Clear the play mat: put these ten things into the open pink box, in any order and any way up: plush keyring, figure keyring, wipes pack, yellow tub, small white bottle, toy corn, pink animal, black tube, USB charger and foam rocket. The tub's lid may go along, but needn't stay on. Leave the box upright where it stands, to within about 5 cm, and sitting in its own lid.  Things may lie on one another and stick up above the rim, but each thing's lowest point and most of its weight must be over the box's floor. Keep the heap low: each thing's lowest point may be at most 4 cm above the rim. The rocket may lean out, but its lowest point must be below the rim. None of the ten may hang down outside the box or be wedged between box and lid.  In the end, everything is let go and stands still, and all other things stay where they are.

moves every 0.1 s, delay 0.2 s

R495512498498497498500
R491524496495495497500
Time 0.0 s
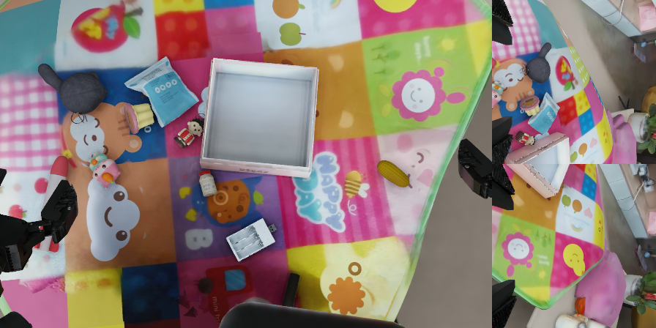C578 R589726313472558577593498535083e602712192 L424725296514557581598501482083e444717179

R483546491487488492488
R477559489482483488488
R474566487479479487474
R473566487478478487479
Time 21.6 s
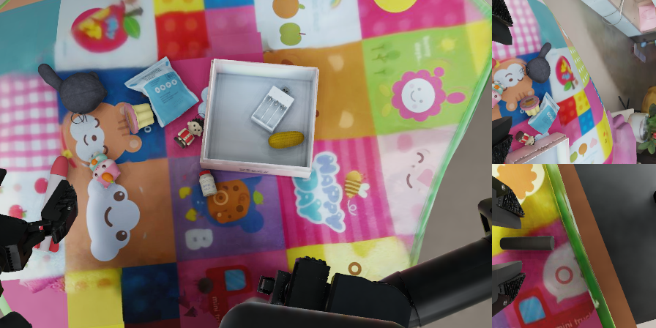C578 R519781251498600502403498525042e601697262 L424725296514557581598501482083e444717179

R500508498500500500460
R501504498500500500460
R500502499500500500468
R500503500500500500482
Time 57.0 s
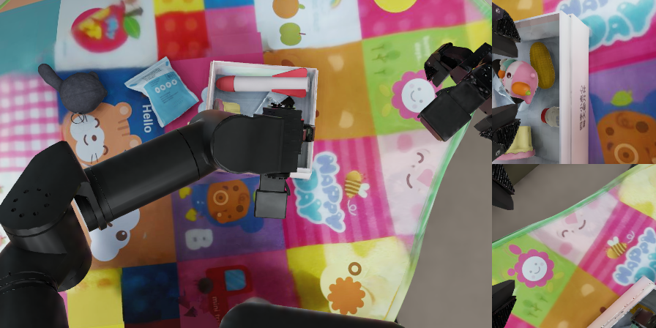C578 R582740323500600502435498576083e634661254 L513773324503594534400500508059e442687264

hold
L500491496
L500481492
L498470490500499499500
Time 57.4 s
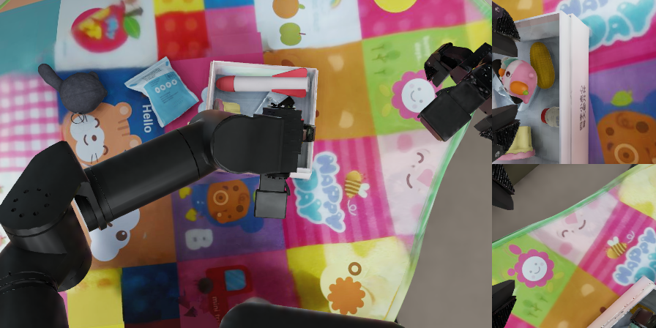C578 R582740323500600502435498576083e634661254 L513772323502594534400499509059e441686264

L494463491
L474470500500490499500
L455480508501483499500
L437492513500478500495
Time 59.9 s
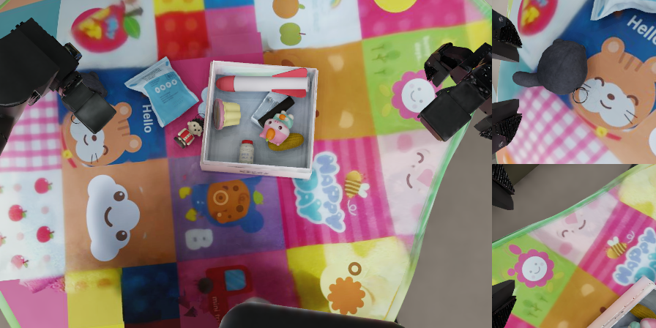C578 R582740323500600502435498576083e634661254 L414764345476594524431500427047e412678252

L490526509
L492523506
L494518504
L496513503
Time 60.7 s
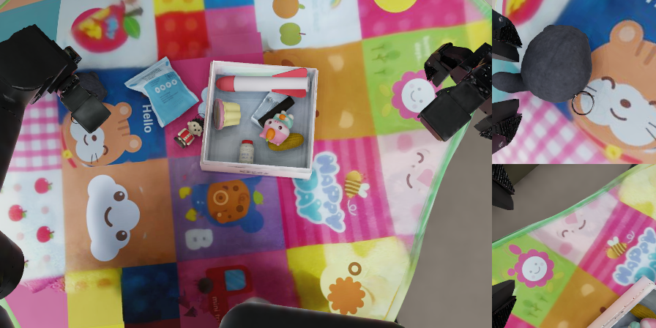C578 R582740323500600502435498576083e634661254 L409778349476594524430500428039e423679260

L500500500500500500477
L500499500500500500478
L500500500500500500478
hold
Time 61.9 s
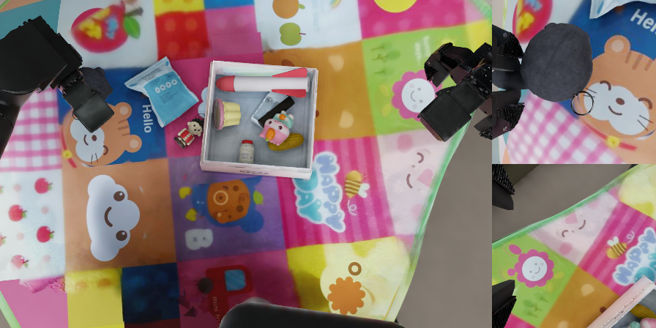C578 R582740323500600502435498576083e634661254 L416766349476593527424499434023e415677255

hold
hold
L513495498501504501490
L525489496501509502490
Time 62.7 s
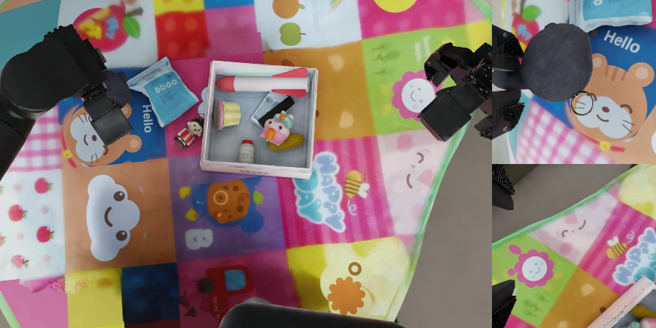C578 R582740323500600502435498576083e634661254 L432760346477591534413497450023e412677253

L570487488503524505490
L572488488503524505490
L572490488503525505490
L572493488503525506490
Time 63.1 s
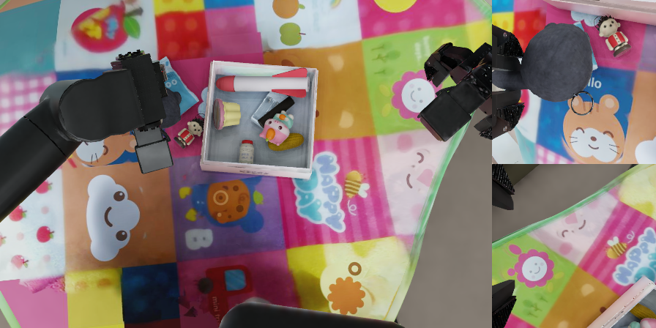C578 R582740323500600502435498576083e634661254 L460754341484588544402492481023e415678255

L570498488503524506490e528509514
L569501488503523505490e531510514
L551512490502517503490
L535520493501512502490
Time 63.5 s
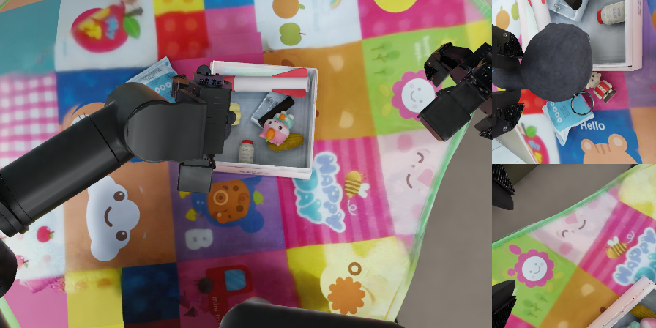C578 R582740323500600502435498576083e634661254 L487753337493585552402484513023e423680260

L513525496500505502490
L505525497
L499521498
L500516498
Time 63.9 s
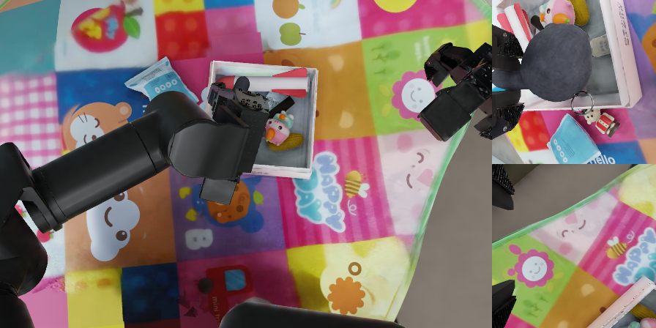C578 R582740323500600502435498576083e634661254 L496761335497585553404483523023e430683261

L500508499500500501514
L500503500500500501513
L500500500500500500511
L500500500500500500505
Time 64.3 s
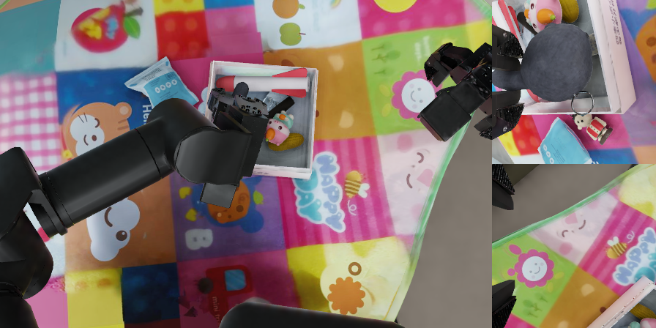C578 R582740323500600502435498576083e634661254 L496764335497585553404482523031e431684261

hold
hold
hold
L500492495
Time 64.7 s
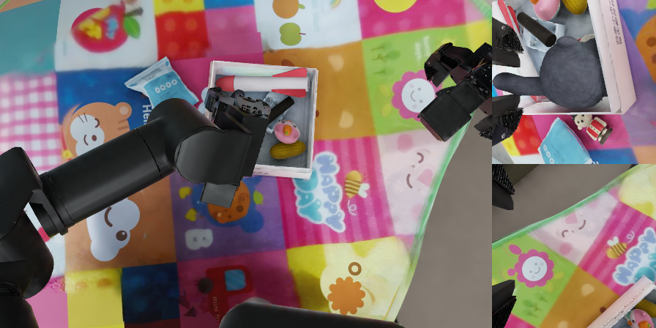C578 R582740323500600502435498576083e634661254 L496764335497585553404482523034e431684261

L501484490
L499476487499498499500
L495471486499495498500
L487478495498487496512
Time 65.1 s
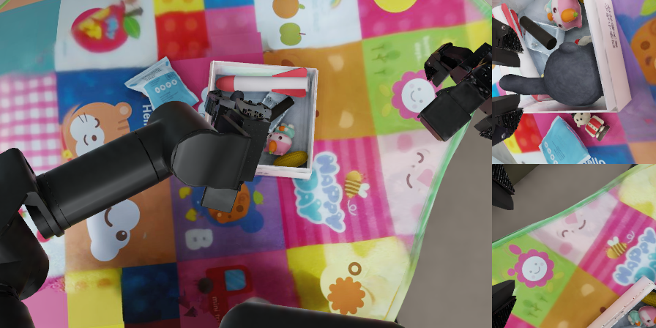C578 R582740323500600502435498576083e634661254 L496760331496585552404482522034e429684260

L481489503497481495512
L470501509495474493529
L463507513495469492523
L457515518494466492534
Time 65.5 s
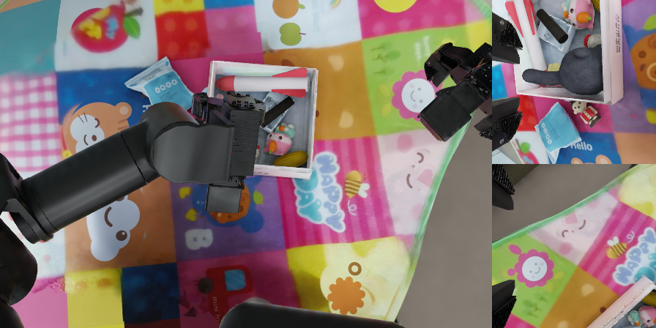C578 R582740323500600502435498576083e634661254 L489754331490588547401490498048e426685258

L456522520494467492524
L455529521494471493516
L457535520495475493507
L468531514497485496500
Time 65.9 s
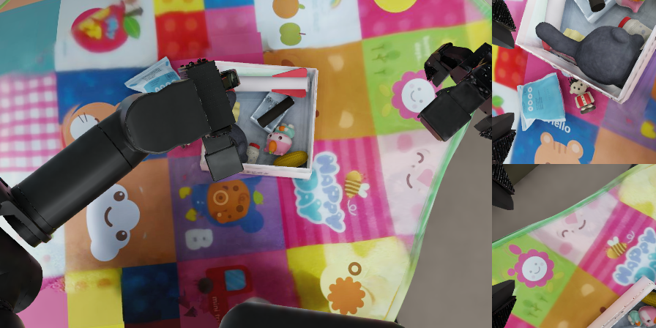C578 R582740323500600502435498576083e634661254 L471762339481592533411498455081e427687257

L478524508498493499500
L492512503
L497505500
hold
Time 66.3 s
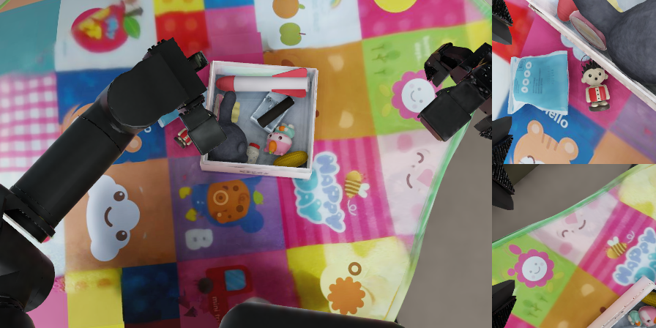C578 R582740323500600502435498576083e634661254 L461771344480594528418499442083e429689257

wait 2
L500509502
L500517505
L498522505
L496523506
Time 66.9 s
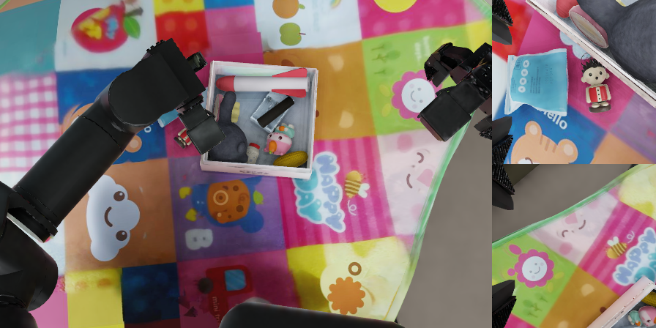C578 R582740323500600502435498576083e634661254 L461775345480594528418500443083e431689258

L495520505
L496516505
L497511504
L498507503
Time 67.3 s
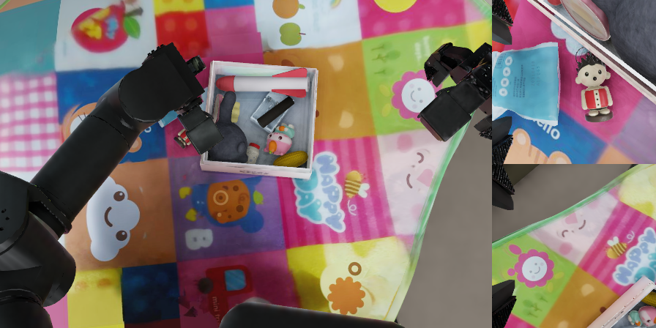C578 R582740323500600502435498576083e634661254 L460783347480594528418500443083e436690259

L499503502501500500460
L500501502501500500460
L500501501500500500460
L499501500500500500460
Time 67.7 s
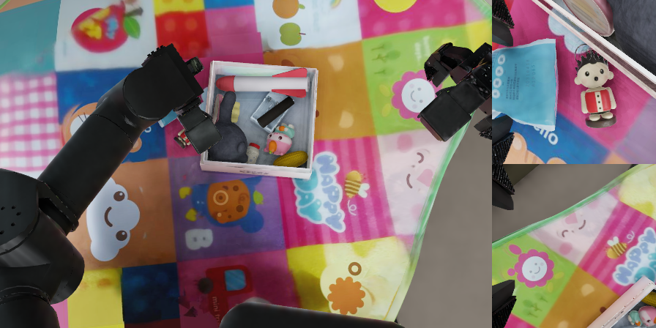C578 R582740323500600502435498576083e634661254 L460785348480594528418500443067e438690260

L499501499500500500460
L499501499500500500460
L499501499500500500460
hold
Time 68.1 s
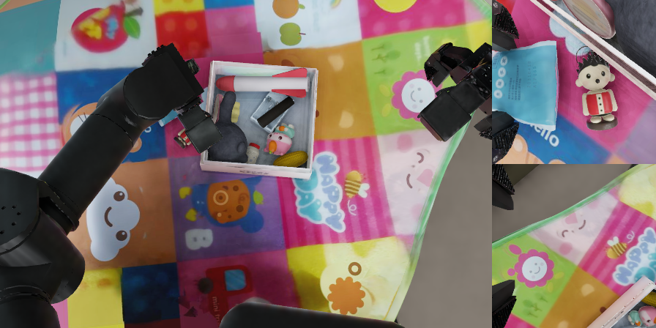C578 R582740323500600502435498576083e634661254 L460785348480594528418500443064e437690260

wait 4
L500490499
L500479499
L501469502
L502465505
L502475506
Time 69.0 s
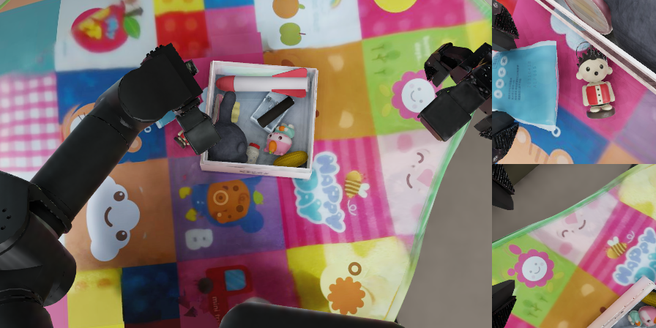C578 R582740323500600502435498576083e634661254 L459780346480594527418499443064e434689259

L502488506
L502495504
L501496503
L501496503
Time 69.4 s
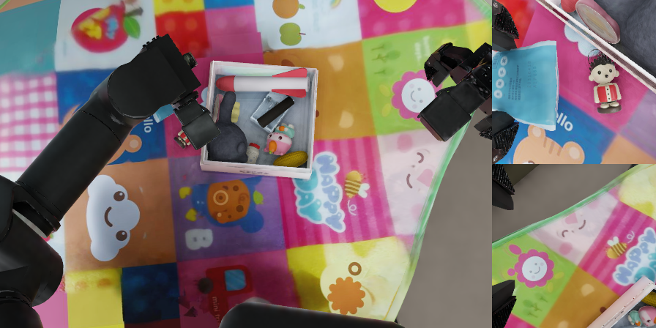C578 R582740323500600502435498576083e634661254 L459774347480594528418500443064e432688259

L501496503
L501496503
L501497502
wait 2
L504488499500501500490
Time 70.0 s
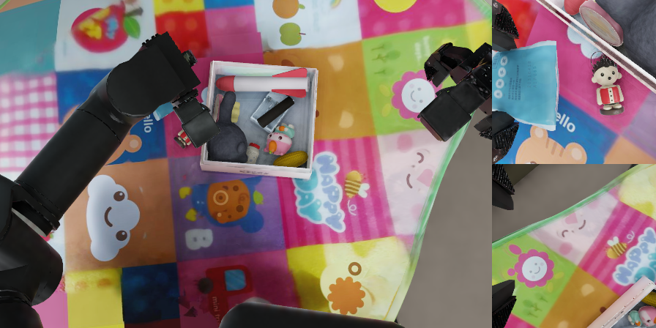C578 R582740323500600502435498576083e634661254 L459773347480594528418500443064e431688259

L508476498500502500490
L526463495500509499490
L541458489500516500490
L557466485501521500490
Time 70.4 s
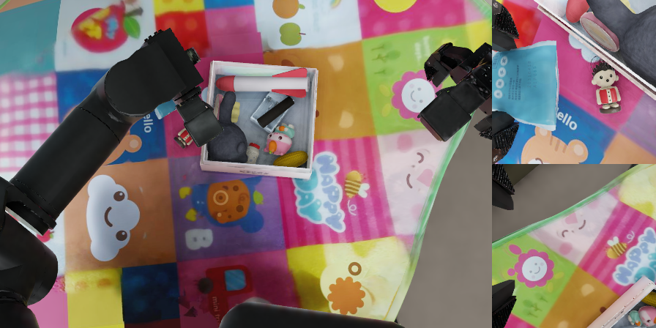C578 R582740323500600502435498576083e634661254 L463765346481594528415499447064e430686259

L562477483501523499490
L566492479500524500490
L567498479500524500490
L565510480500523500490
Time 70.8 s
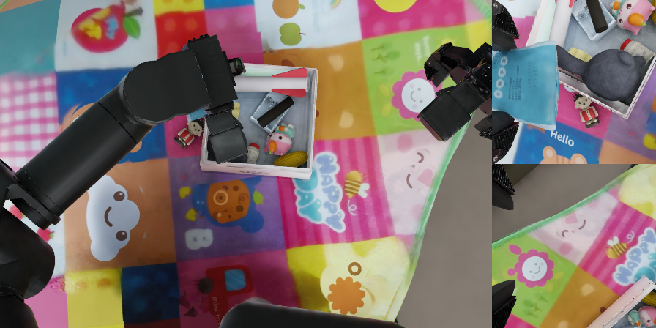C578 R582740323500600502435498576083e634661254 L491755338493594534402500479064e434684262

L561517481500522500490
L543526485499516501490
L528530490500511501490
L511529496500505501490
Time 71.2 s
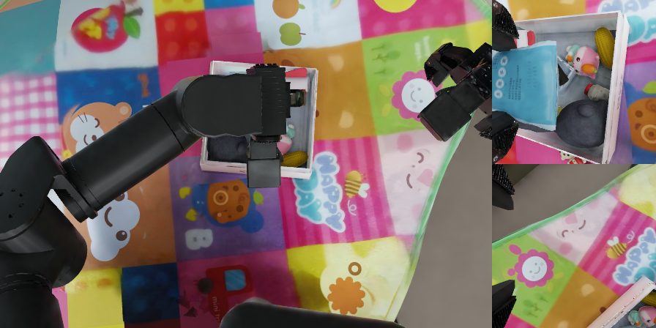C578 R582740323500600502435498576083e634661254 L512760332503594534400501504064e442685264

L504526496
L499521497
L500517497
L500509498500500501514
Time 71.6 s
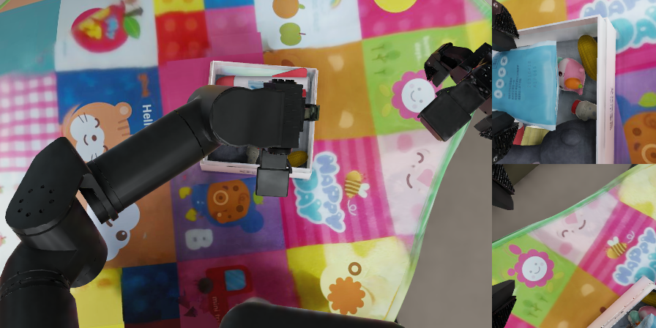C578 R582740323500600502435498576083e634661254 L514770332503594534400501508064e446687265

L500504498500500501513
L500502499500500500511
L500502499500500500506
L500502498
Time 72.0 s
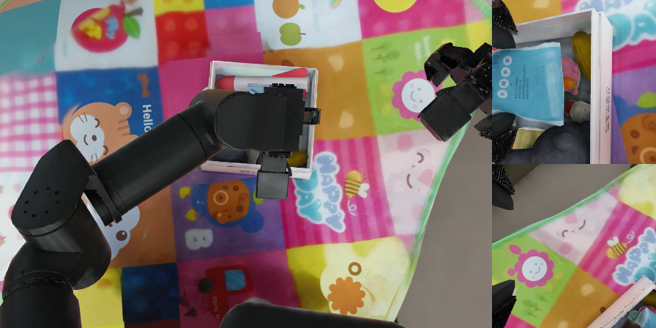C578 R582740323500600502435498576083e634661254 L514771332503594534400500508075e447687264

L500501498
hold
hold
L499491497
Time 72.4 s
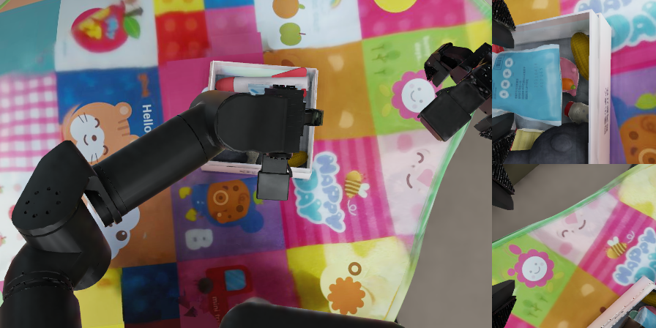C578 R582740323500600502435498576083e634661254 L514772331503594534400500508076e447688264

L499481493
L499467489499499499500
L499457487499498498500
L496466491498490495500
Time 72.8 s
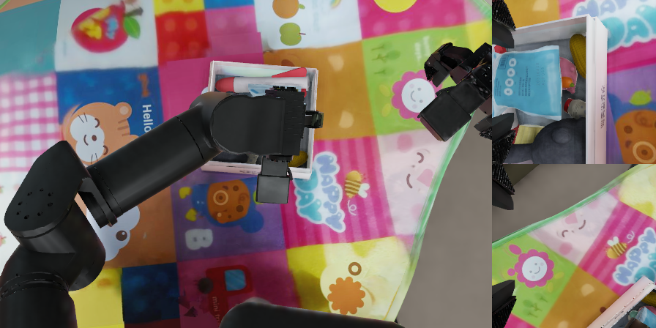C578 R582740323500600502435498576083e634661254 L514766327502594533400499508076e444688263

L492479495496483492500
L487492494493477490500
L485494494493474488500
L484496494492471487495
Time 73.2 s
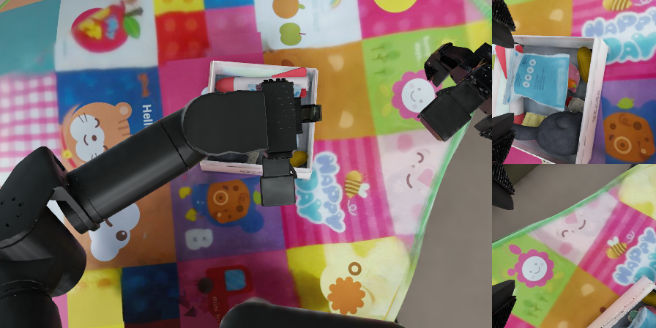C578 R582740323500600502435498576083e634661254 L510756325504596529401508486076e438689260

L482498494491469487495
L482500495490468486489
L482502495490468486490
L481503495491468486486e489512480
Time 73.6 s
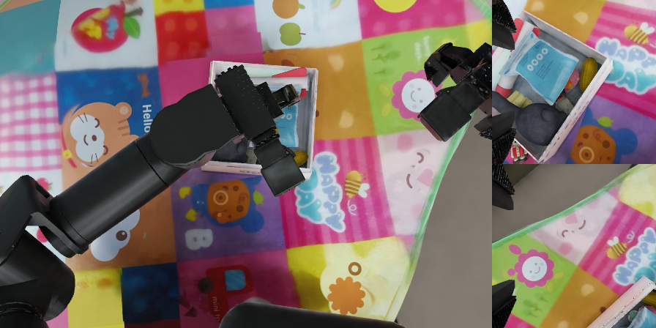C578 R582740323500600502435498576083e634661254 L504755323511597521419521445071e433696253

L480503495491468486490e489511480
L479503496491468486486
L480504497491468486490
L479506496491468486486
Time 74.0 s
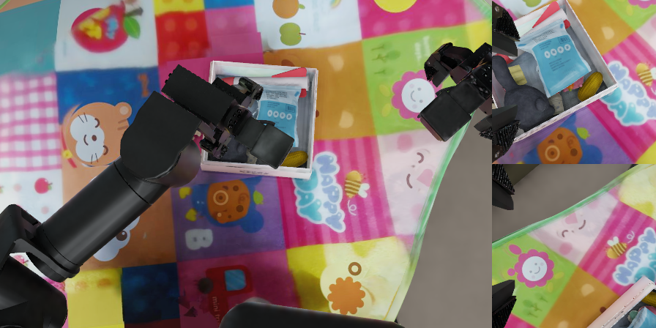C578 R582740323500600502435498576083e634661254 L496756321522596516458524413057e430701244

L478507496491468486490
L476508496491468486489
L476509497491468486492
L475510496491468486495
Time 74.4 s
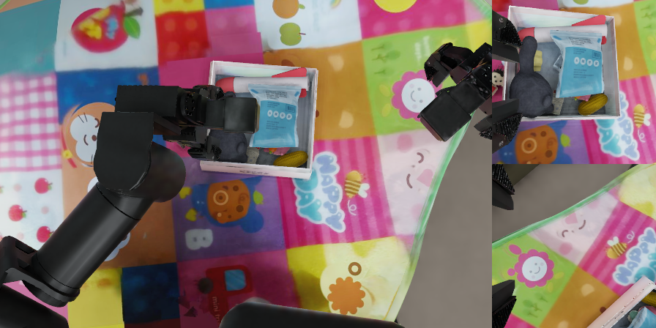C578 R582740323500600502435498576083e634661254 L486759320533593516505515401043e430707236

L473512496491468486500
L468517495491468486500
L464522494491469486500
L467523494493479491500
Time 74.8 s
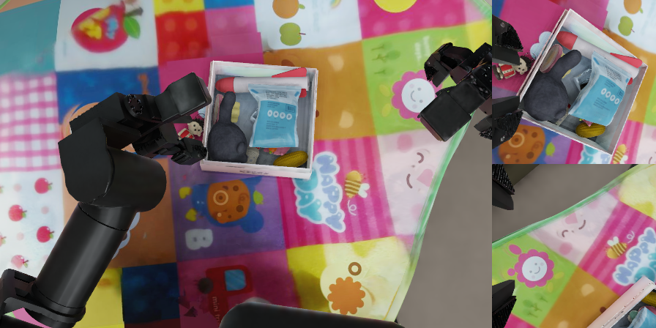C578 R582740323500600502435498576083e634661254 L475763319542588522549499413038e432712227

L473520495496489495500
L487510498499496498500
L495504499
Le496498500
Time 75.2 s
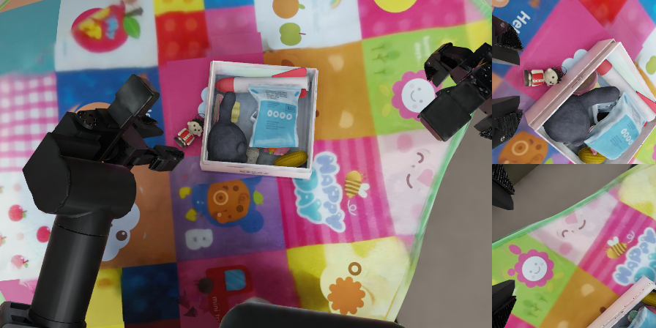C578 R582740323500600502435498576083e634661254 L465771316544586525565488425038e434715222

hold
hold
L500498502
L500498502
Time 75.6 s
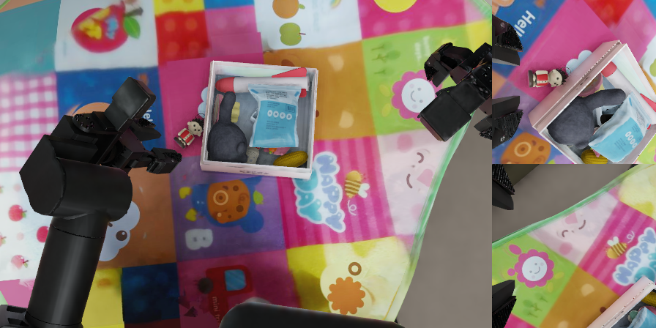C578 R582740323500600502435498576083e634661254 L465772316545586525565488425038e433715221

L500498501
hold
hold
hold
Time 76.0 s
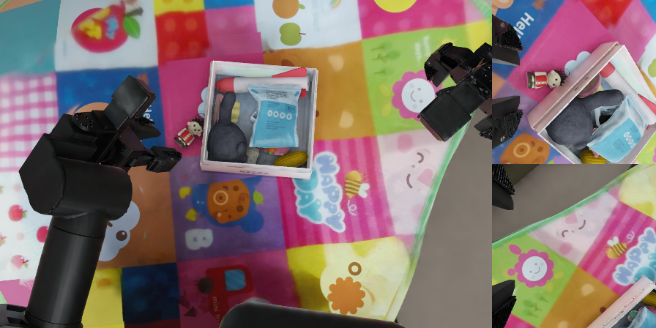C578 R582740323500600502435498576083e634661254 L465771317545586525565488425038e433715221

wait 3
L504508502
L508516505
L513522505
L514522506
L512518504
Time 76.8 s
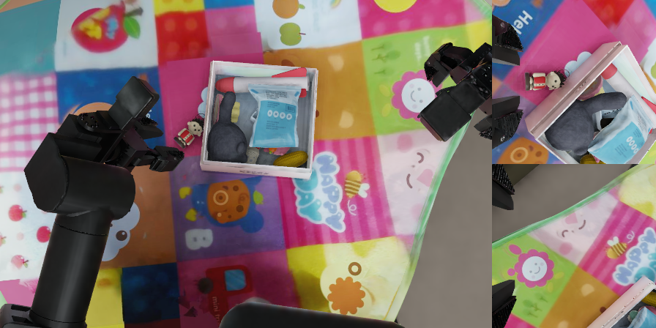C578 R582740323500600502435498576083e634661254 L467776318544586526566489425038e435715222

L510514504
L507511503e499498504
L506509503e497498504
L502505501500500500462
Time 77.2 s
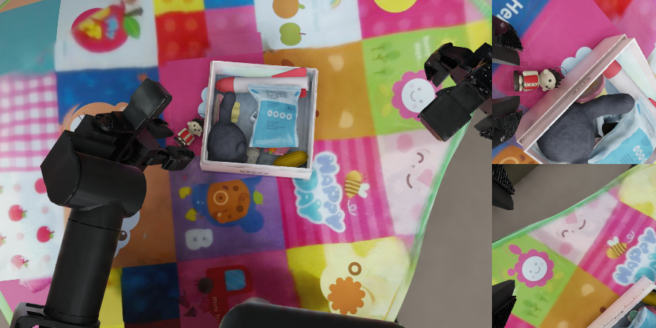C578 R582740323500600502435498576083e634661254 L471782320545586526565488425038e438716223

L501502501500500500462
L501501500500500500470
L502501500500501500473
L502501500500501500473
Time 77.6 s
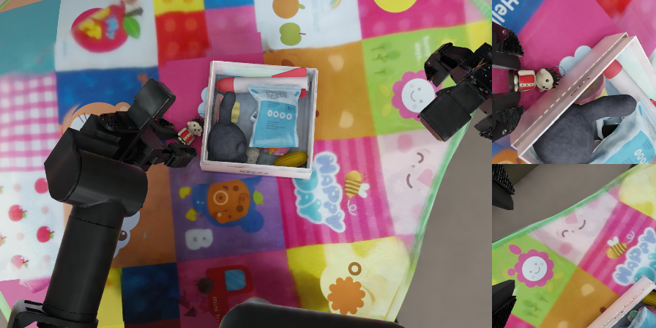C578 R582740323500600502435498576083e634661254 L471783320544586526566488426028e438715224

L501501499500500500473
L499490499
L498478500
L498470501
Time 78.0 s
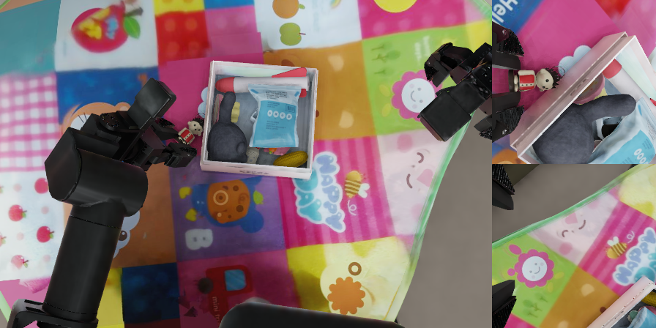C578 R582740323500600502435498576083e634661254 L471783320544586525566488426028e437715225

L497468502
L498480502
L498492502
hold
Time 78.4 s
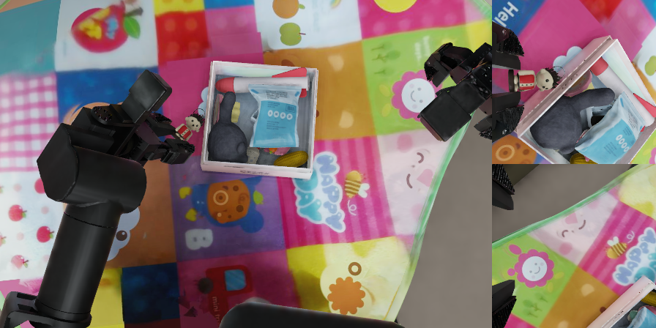C578 R582740323500600502435498576083e634661254 L470772320545586526566488425028e435714225

hold
L500485500
L500472500
L508461502503506503490
L516460500504512506490
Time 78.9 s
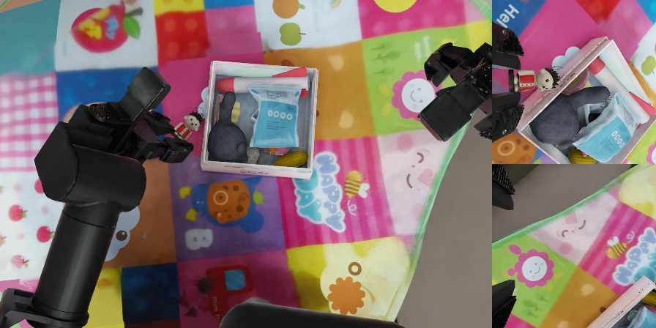C578 R582740323500600502435498576083e634661254 L471767320545586525566487426028e433713227

L529468497507522512490
L535477495510529516490
L540486492511533517490
L539490493511533518490
